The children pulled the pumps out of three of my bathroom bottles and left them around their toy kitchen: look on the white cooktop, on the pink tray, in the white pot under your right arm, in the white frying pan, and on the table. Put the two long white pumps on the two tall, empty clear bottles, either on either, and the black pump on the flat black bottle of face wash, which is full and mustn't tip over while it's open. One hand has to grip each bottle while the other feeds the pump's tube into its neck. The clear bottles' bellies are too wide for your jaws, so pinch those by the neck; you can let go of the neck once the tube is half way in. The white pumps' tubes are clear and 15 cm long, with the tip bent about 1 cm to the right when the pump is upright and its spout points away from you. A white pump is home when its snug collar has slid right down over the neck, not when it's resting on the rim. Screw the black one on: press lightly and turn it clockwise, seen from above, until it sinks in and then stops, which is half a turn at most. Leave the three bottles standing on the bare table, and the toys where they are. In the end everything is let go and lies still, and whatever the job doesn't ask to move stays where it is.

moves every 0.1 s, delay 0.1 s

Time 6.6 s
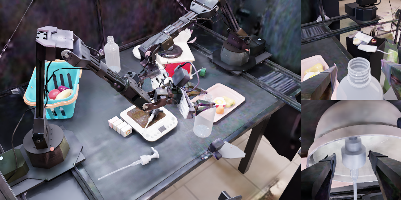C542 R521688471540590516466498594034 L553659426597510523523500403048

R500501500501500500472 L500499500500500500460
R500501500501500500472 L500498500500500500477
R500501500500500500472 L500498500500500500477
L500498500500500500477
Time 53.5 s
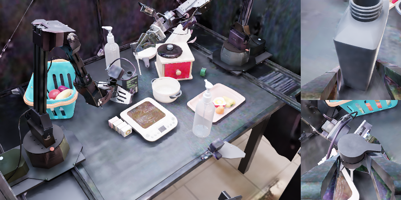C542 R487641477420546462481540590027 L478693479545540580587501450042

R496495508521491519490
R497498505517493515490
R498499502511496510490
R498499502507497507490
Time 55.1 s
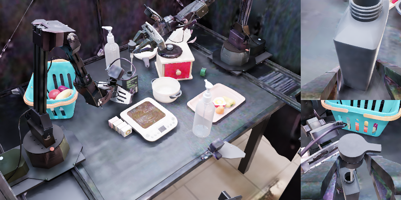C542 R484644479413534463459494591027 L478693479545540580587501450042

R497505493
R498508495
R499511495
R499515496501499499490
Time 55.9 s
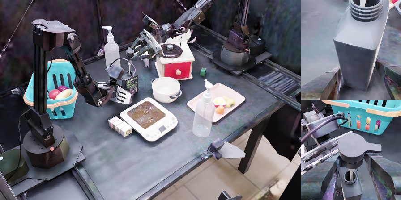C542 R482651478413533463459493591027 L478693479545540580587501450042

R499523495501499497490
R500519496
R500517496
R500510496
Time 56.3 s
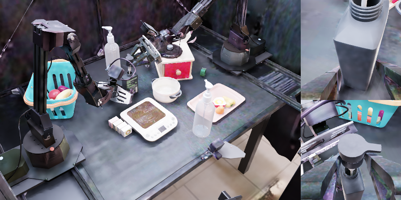C542 R481658477414536463458493591027 L478693479545540580587501450042

R500510497500500498490
R500511498
R500509498
R500508496
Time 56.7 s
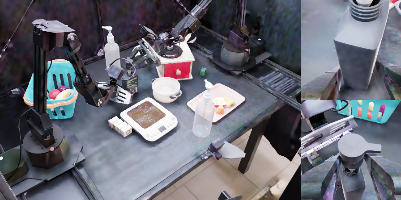C542 R481661477415537464459493591027 L478693479545540580587501450042

R499509497
R499509496
R499507496
R500504497
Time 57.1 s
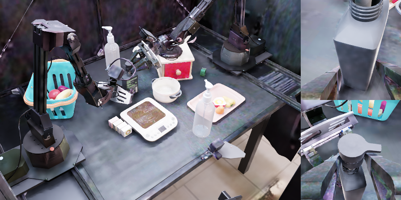C542 R481664477415537464459493591027 L478693479545540580587501450042

R500501497
R500500497
R501501497
R501501497
R501500497
R501500497
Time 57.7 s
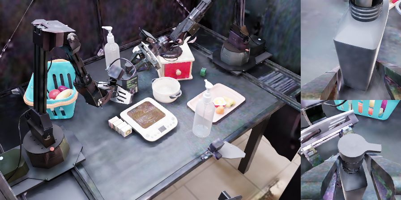C542 R481665477415537464459493591027 L478693479545540580587501450042

hold
hold
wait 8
R499500502
R498499503
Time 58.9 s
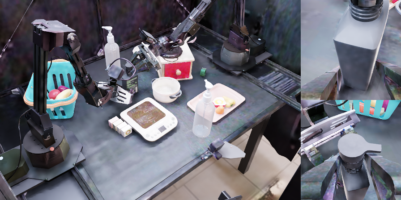C542 R481665476415537463458494591027 L478693479545540580587501450042

R498502502
R499506503501500499490
R498505503
R499506504
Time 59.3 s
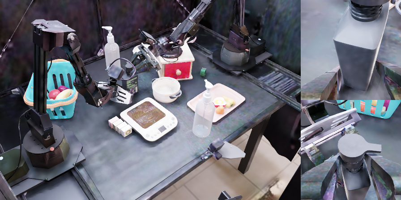C542 R481666476415538463458494590027 L478693479545540580587501450042

R499508504501501498490
R498507504
R499508503
R500510501502500498490
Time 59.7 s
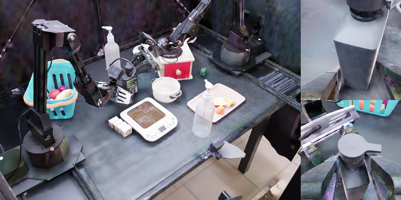C542 R481668477415539464458495591027 L478693479545540580587501451042

R500508501
R500505502
R500503501
hold
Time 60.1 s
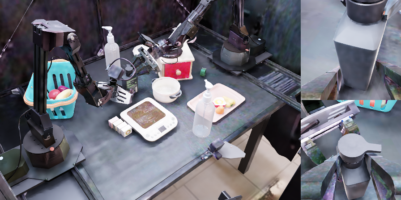C542 R481670477416540464459495591027 L478693479545540580587501450042

R500502501
R500502501
R500502501
R500502501
hold
R500502501
R500502501
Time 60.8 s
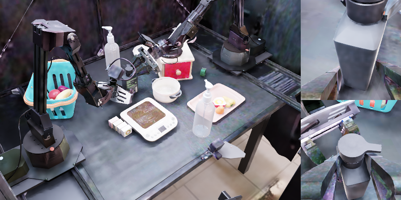C542 R481670477416540464458494591027 L478693479545540580587501450042

R500502501
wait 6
R500500500500500500524
R500501501500500499524
R508497505501500499519
R515490507
R519484509510495496500
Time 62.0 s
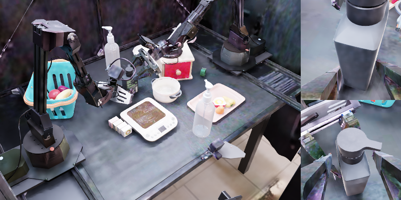C542 R482672477417543464458493590049 L478693479545540580587502450042

R518481508520490491500
R513478506526486488500
R506475504527485487500
R501473502526483486500
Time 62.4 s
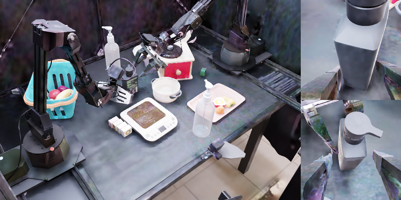C542 R489670480429563469444477580049 L478693479545540580587502450042

R499474498523482485500
R495475496521482484500
R493480495522481483500
R491484494521480482500
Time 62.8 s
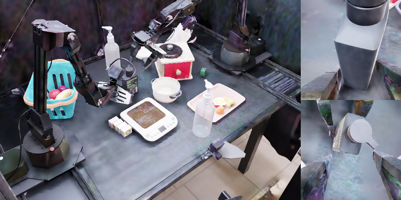C542 R489664481450584477422468554049 L478693479545540580587502450042

R490486494520479481500
R489490493518478480500
R489491492517477480500
R491498492514479482500
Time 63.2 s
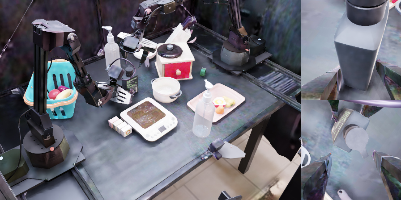C542 R485662481478597491405480524049 L478693479545540580587502450042

R493502492511481484500
R496508492506488490500
R498511494502494496500
R499504494
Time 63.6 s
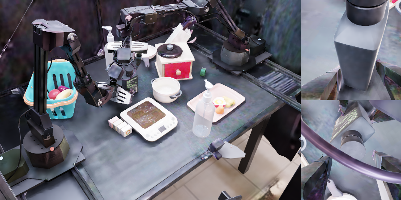C542 R483667480498600502400498503049 L478693479545540580587502450042

R499496494
R500492496
R501492496
R501492495
R501492496
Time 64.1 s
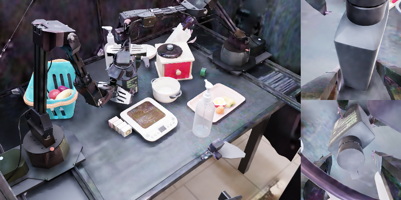C542 R482669480498600502400498502049 L478693479545540580587502450042

R501492497
R500492499
R500493499
R500494500
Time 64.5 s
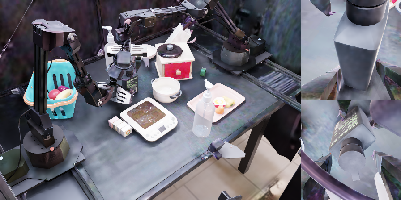C542 R482669479498600502400498501049 L478693479545540580587502450042

R500496500
hold
hold
hold
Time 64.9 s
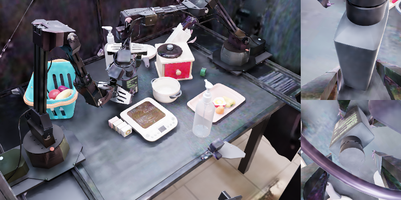C542 R482667479497600501400497501049 L478693479545540580587502450042

R501497499500500500489
R501496497500500500489
R501498497500500500460
R500500498500500500461
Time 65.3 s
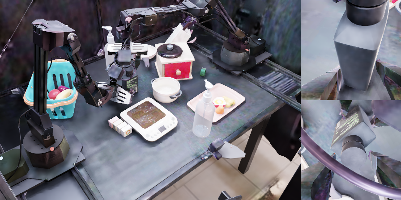C542 R483667478498600502400498501034 L478693478545540580587502450042

R499500498500500501472
R499500499500500500472
R499500499500500500472
R499504499500502500490
R498505499500504501490
R499506499500512500490
R499508499500518500490
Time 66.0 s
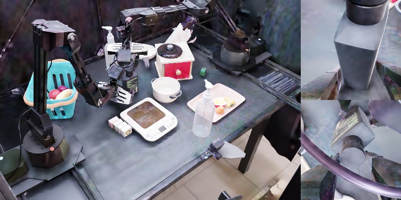C542 R483667478497600502400497505029 L478693478545540580587502450042

R499508499499529500490
R499509499499538500490
R500510499499542499490
R500510500499542499490
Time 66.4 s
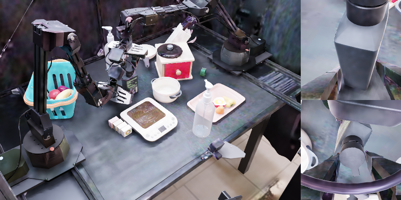C542 R482667477497600502409496542029 L478693478545540580587502450042

R499510500499543499490
R500511500500543498490
R500510500500543498490
R500510501500543498490
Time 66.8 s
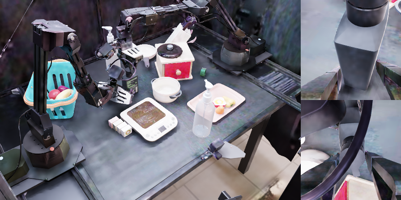C542 R482667476498600502444497583028 L478693478545540580587502450042

R500509501500543498490
R499511501500544498490
R500500500500500500490 L499499502
R500500500500500500490 L498499502
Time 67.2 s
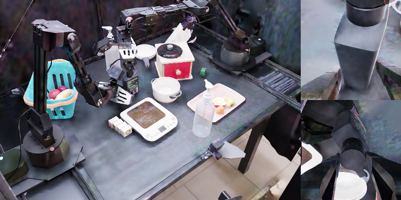C542 R481667476499600502487498599029 L479693478546540579586502449042

L498500501
R501501498500506500490
R501501499500503500490 L498500501
L498500501
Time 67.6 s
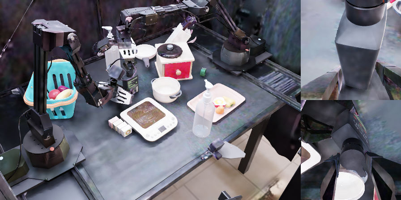C542 R481667476499600502485498599028 L479693478546540579586502449040

hold
R501502499
hold
R501502499
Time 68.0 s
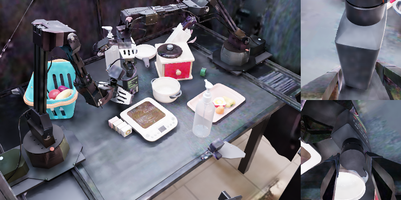C542 R481667476498600502486498599028 L479693478546540579586502449040

hold
hold
R501502499
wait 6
R500501499500500499514 L499500501500500499515
L500500501500500499515
